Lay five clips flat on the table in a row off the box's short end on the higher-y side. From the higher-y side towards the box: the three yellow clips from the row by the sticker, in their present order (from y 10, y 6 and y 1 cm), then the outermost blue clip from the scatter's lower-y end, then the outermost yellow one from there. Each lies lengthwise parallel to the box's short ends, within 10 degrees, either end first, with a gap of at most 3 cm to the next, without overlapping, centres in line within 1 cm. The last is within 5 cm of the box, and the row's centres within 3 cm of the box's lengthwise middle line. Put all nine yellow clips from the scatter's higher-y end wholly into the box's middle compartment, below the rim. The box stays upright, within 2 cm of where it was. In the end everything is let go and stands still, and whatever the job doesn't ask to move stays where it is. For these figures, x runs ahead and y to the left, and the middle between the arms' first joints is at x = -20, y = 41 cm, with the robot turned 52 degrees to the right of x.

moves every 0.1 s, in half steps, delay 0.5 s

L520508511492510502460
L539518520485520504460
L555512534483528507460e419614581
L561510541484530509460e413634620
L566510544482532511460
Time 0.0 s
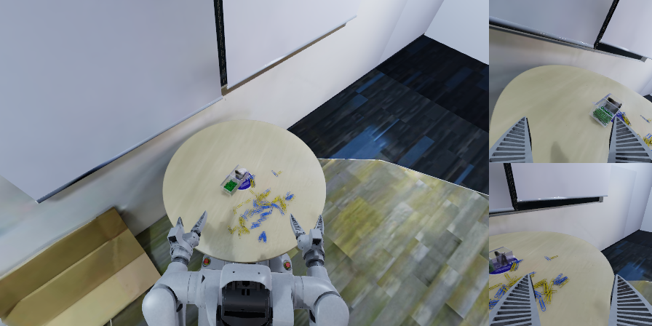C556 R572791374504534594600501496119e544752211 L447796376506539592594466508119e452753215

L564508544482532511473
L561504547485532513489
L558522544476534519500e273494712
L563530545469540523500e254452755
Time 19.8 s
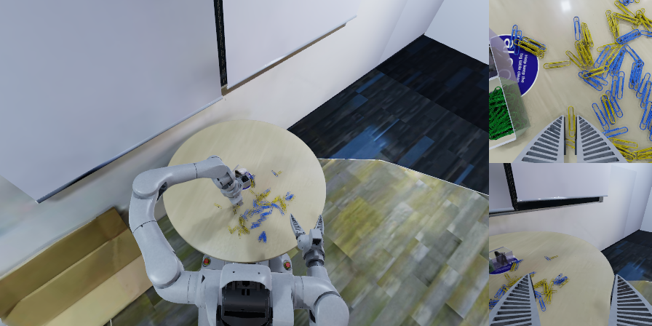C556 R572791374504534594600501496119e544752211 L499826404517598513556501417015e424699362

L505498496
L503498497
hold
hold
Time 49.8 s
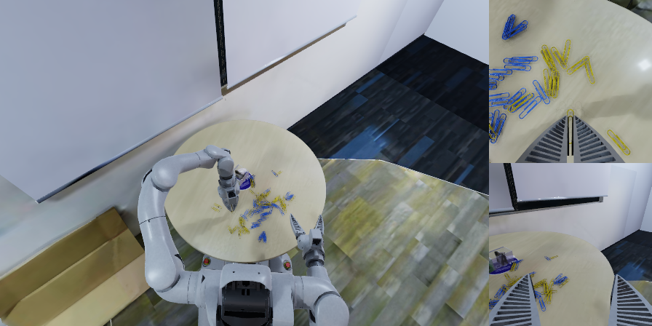C556 R572791374504534594600501496119e544752211 L488824395506598480403501474005e440690363

hold
L481500497500492500500
L462500496500482500500
L454500500500470500500
L457500502500464500500
L459500501502462499500
L461500501502462499500
L461498501502462499500
L461498503502462499500
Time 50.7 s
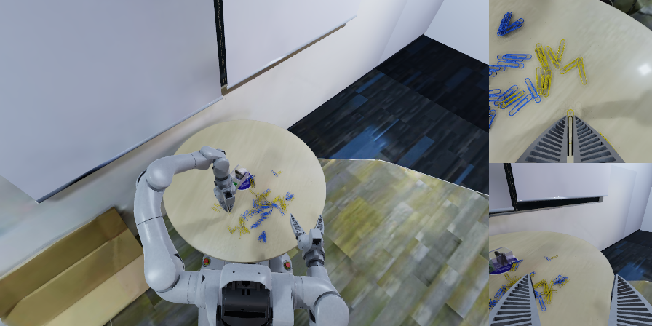C556 R572791374504534594600501496119e544752211 L482824393508598479407500463005e435688362

L465500502502464499500
L470502502500470500500
L474504503500476500500e462504484
L485502504502486499500e472506489
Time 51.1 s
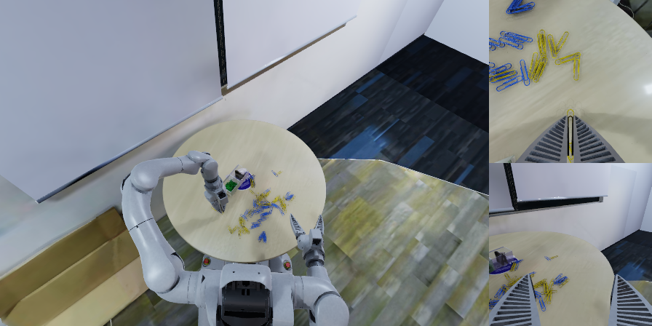C556 R572791374504534594600501496119e544752211 L473825392513598482420500440005e425685358

L488510501500492500500
L490514501501494502500
L490516503502494501500
L492512500502494499500
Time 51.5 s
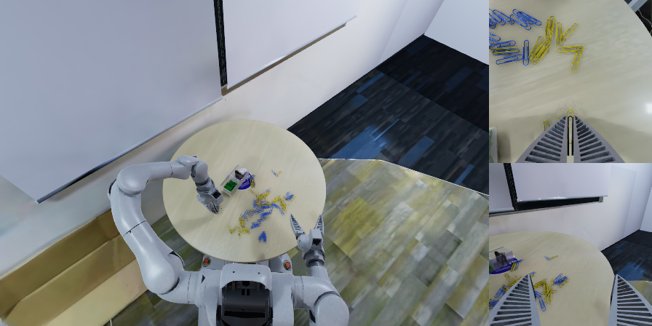C556 R572791374504534594600501496119e544752211 L467825392517598486435500424005e418683355

L492512500
L492512502501494502500
L492514502
L496510501
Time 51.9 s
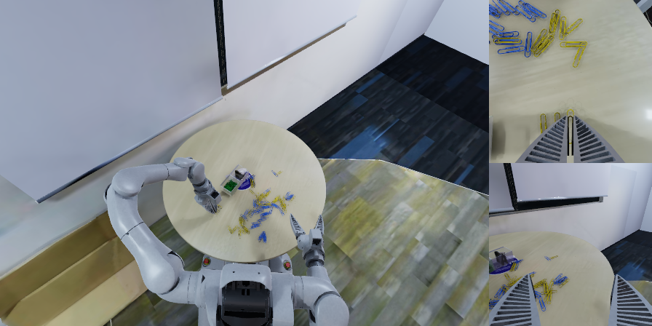C556 R572791374504534594600501496119e544752211 L466827392517598487439500421005e415684354

L498506501
hold
hold
hold
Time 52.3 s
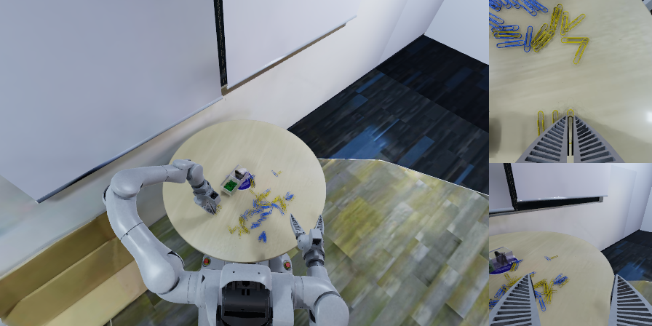C556 R572791374504534594600501496119e544752211 L464829392518598487441500419005e414685353

hold
hold
hold
L498500501500498500506
L498500501500498500506
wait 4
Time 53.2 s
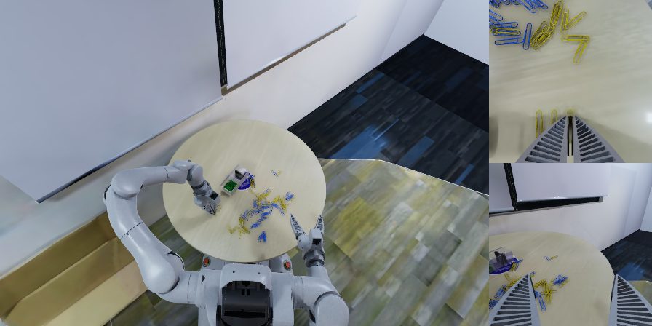C556 R572791374504534594600501496119e544752211 L464829392517598488442500419007e414686354

L507476494504506505500
L510456491507512510500
L524462481515520517506
L535482469521524521506
L541494461521526523500
L540496464524528525500
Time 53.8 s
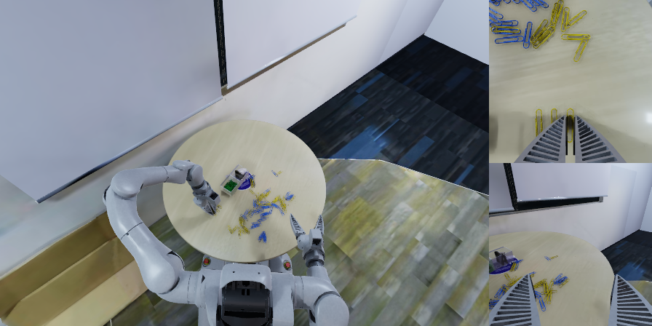C556 R572791374504534594600501496119e544752211 L464828391516598488441500419010e415683353

L538498464524528525500
L537498462525528522500e579490515
L533502462522524519500e573500517
L528506465516520514500
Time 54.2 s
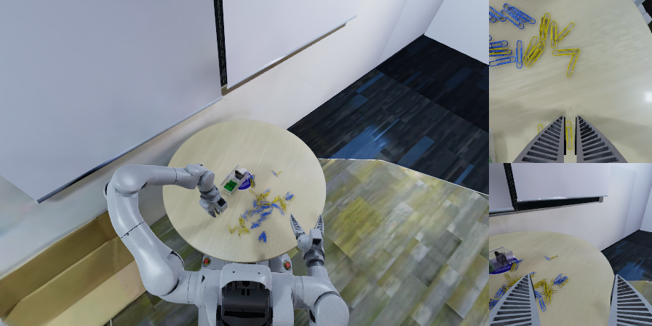C556 R572791374504534594600501496119e544752211 L471823386503600498431501428015e423675353

L525504472513516511500
L517504479508512508500
L512510482506508507500
L511512487505506505500
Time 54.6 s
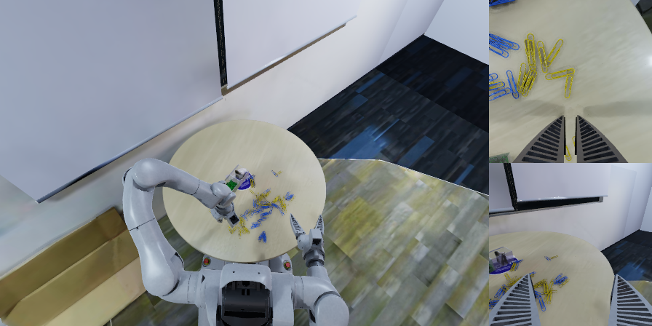C556 R572791374504534594600501496119e544752211 L479823379489598516419501441015e437671355

L509512487503506503500
L509510487
L509508489502504501500
L508508492
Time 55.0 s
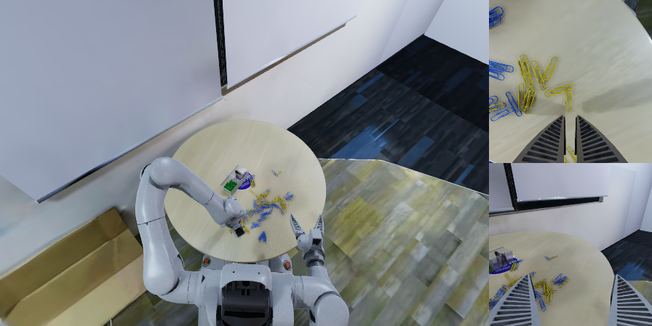C556 R572791374504534594600501496119e544752211 L482823376485596525415500448015e448673357

L507510490502504501500
L508508492
L504506493
L503502495
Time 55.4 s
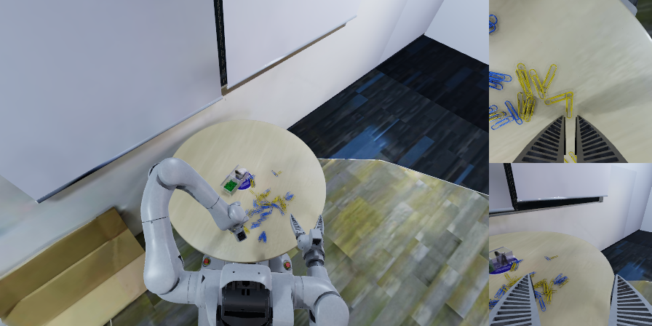C556 R572791374504534594600501496119e544752211 L484825374485595527413500450015e452675358

hold
hold
hold
hold
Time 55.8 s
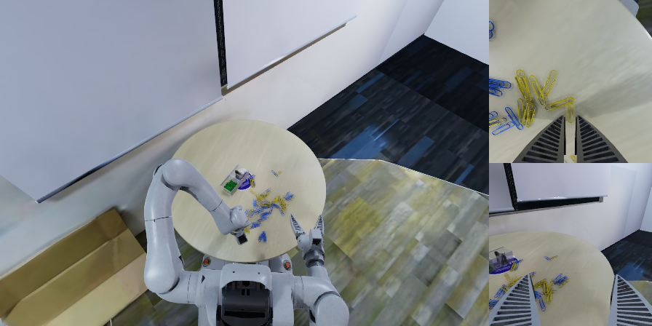C556 R572791374504534594600501496119e544752211 L485826373484594529413500451015e454677359

hold
hold
hold
L500506500501502502500
L500510500
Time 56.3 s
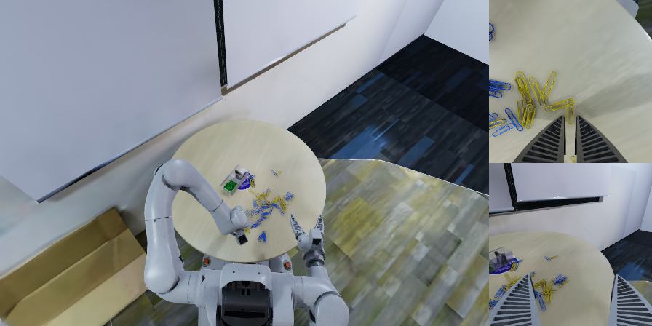C556 R572791374504534594600501496119e544752211 L485826373484595529413500451015e455677359

L501510504
L502506506
L502506506
L502506506
L502504506
L502502506
L502502508
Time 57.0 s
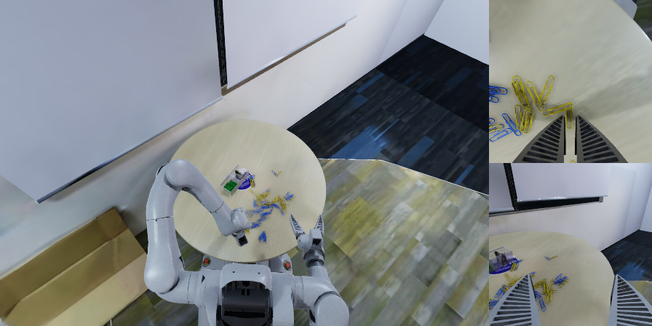C556 R572791374504534594600501496119e544752211 L485828372484594528412499452015e456678359

L502502508
L502502508
L502502506
L502502506e509494495
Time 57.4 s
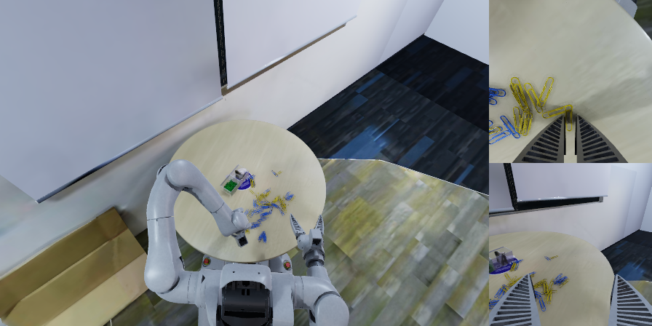C556 R572791374504534594600501496119e544752211 L485829372484594528412499452015e457679359

L502502506e509494495
L502502506
L501502504
L501502504
L501502504
L501502504
L501502504
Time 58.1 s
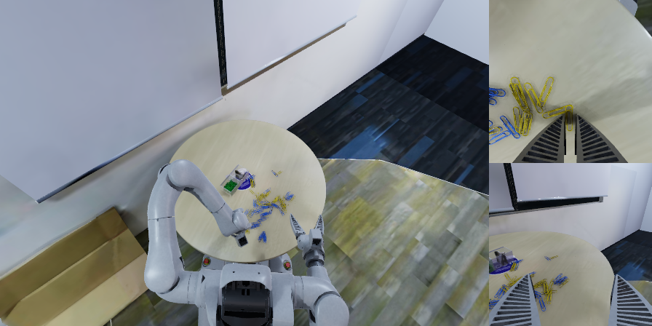C556 R572791374504534594600501496119e544752211 L485829372484594529412499452014e458679359

L501502504
L501502504
L501502504
L501502504
L501502504
L501502504
L501502504
L501502504
L501502504
L501502504
L501502504
L501502504
L501502504
L501502504
L501502504
L501502504
L501502504
L501502504
L501502504
L501502504
L501502504
L501502504502500499493
L501502504502500499493
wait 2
L498500501
L498498501
L498490501
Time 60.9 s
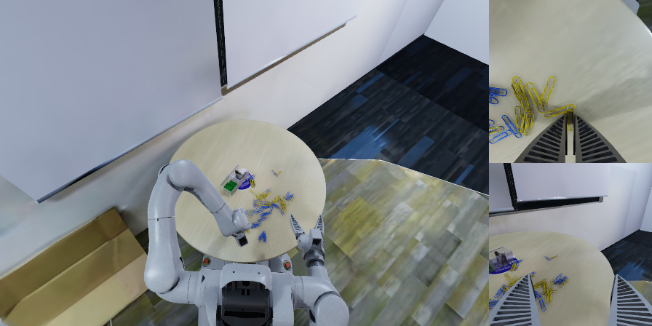C556 R572791374504534594600501496119e544752211 L485829373484594530412500452004e458679359

L500482500
L508470514
L515462531
L514472529
L511486516
L507494504
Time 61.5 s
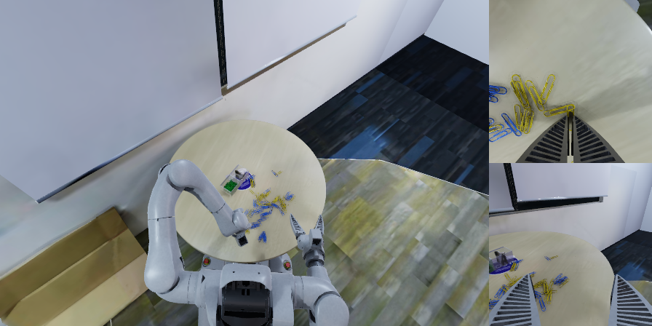C556 R572791374504534594600501496119e544752211 L485828373484594530412500452004e458677358

L507496504
L505496505
L505496503
L505498503
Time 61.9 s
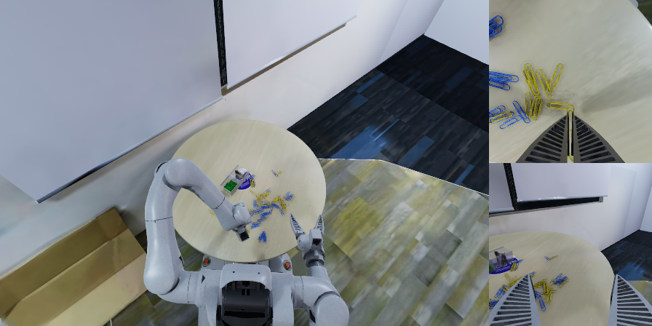C556 R572791374504534594600501496119e544752211 L486824376483594529412499452004e457673357

hold
hold
hold
hold
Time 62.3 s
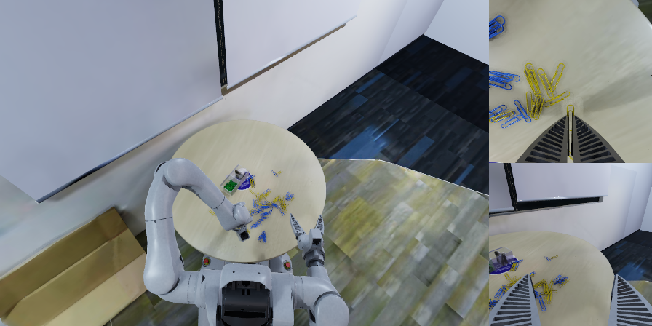C556 R572791374504534594600501496119e544752211 L487823376483594529412500452004e457673356

L507494517500498500500
L512490536
L520484555499494498500
L520480563500490500500
L517484551500492500500
L520486550500492500500
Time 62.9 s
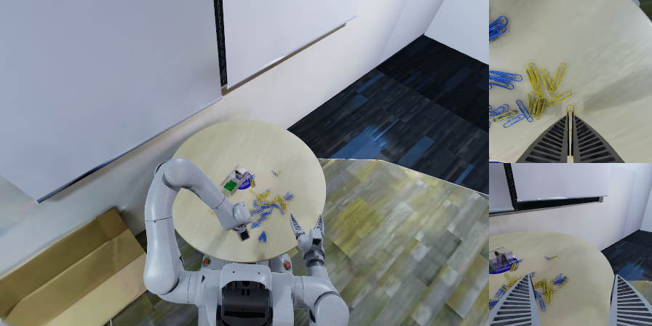C556 R572791374504534594600501496119e544752211 L487823377483594529412500452004e457673356

L521484559500488500500
L525482566500488500500
L517490537500492500500
L517490539500492500500
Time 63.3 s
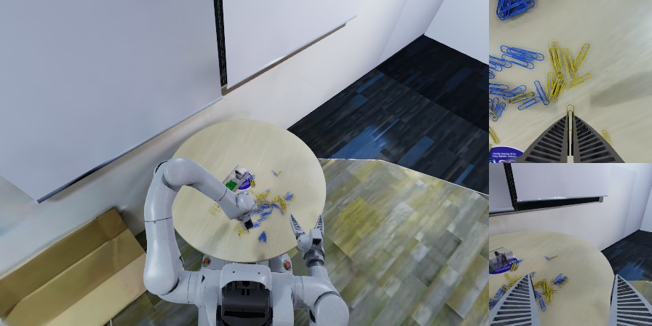C556 R572791374504534594600501496119e544752211 L491819388482594528415500447004e457672356

L519486551500488500500e511520509
L524484564500486500500e515526510
L515494537498492501500
L515494537500492500500
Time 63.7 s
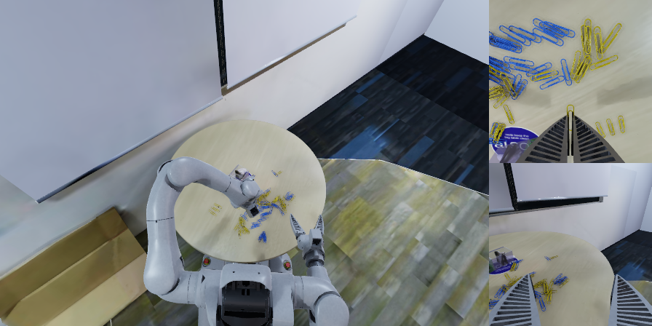C556 R572791374504534594600501496119e544752211 L495816399480594527419500441004e460673356

L517488553500488500500
L521484567500486500500
L515492539499492498500
L509496539499494498500
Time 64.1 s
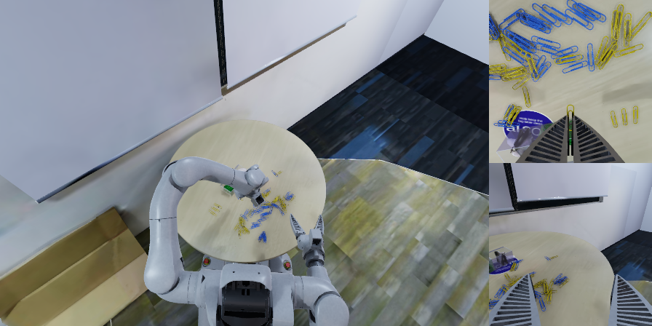C556 R572791374504534594600501496119e544752211 L498813410478594525424500435004e463676357

L503492555498490501500e537528500
L503490570500486500500e549538498
L509496539500492500500
L490504532498494501500
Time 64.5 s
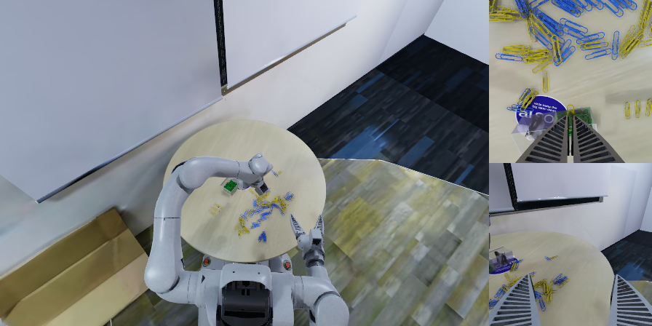C556 R572791374504534594600501496119e544752211 L501810420476594524430501429004e468681358

L471508544498490501500
L466508555500490500500
L480508533
L489524513498496501500
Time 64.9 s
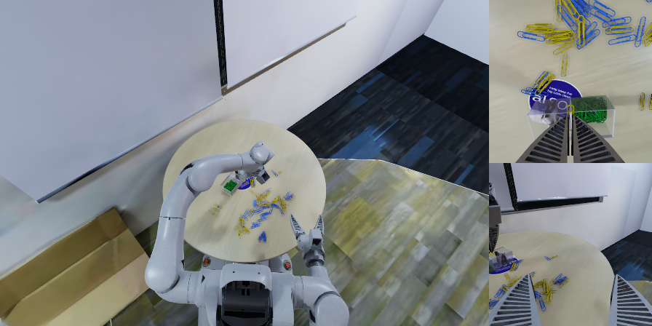C556 R572791374504534594600501496119e544752211 L501807432475594523435501424004e473686358

L492536508e520532498
L493540506
L503530503499498498500
L502522499
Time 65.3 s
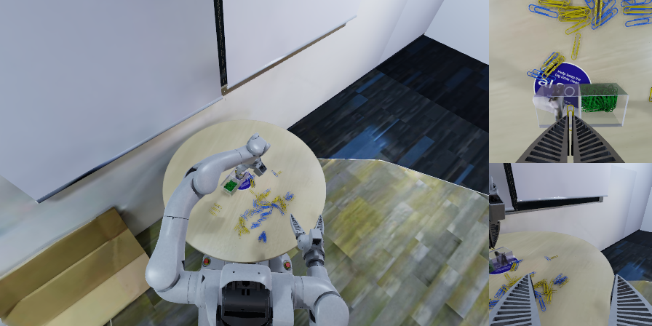C556 R572791374504534594600501496119e544752211 L496808441474594521440501420004e475692359

L502520499
L501520498
L503518497
L503516497
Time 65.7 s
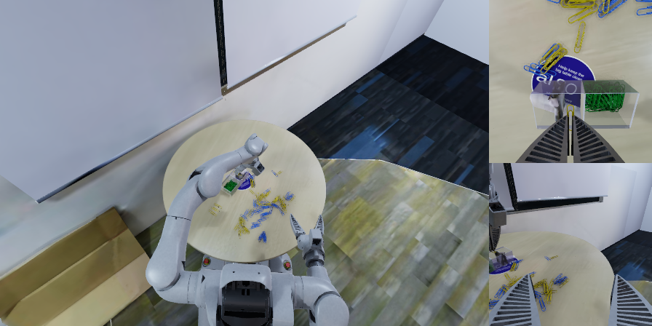C556 R572791374504534594600501496119e544752211 L494814443473594520441500419004e477697359

L502514499
L502514499
L502512499
L502508499
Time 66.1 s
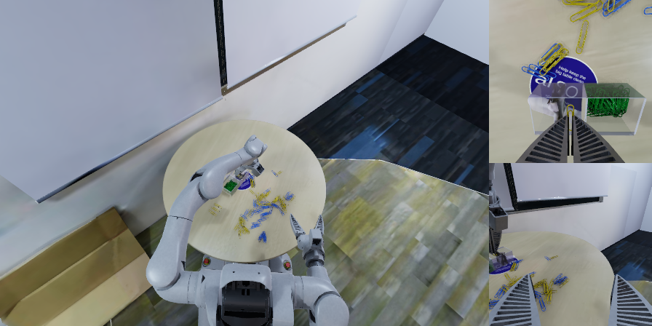C556 R572791374504534594600501496119e544752211 L494817443473594519442500419004e478700360

L500504500
hold
hold
hold
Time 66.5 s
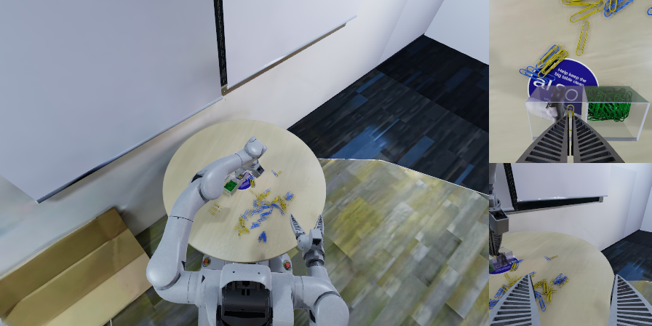C556 R572791374504534594600501496119e544752211 L494819443473594519442500419004e478702360

hold
hold
L500502500500500500506
L500502500500500500506
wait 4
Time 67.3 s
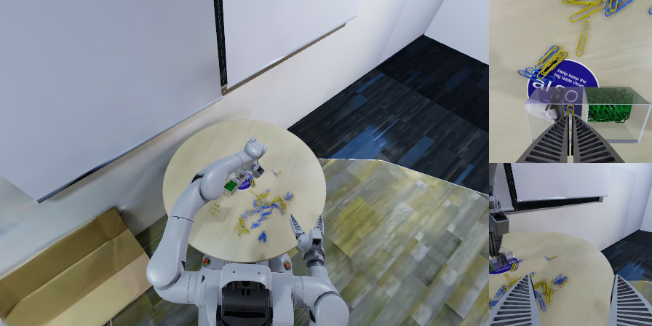C556 R572791374504534594600501496119e544752211 L494819443473594519442500419006e479702360

L500476500
L502452499
L521442473496510493500
L541446447490518488500
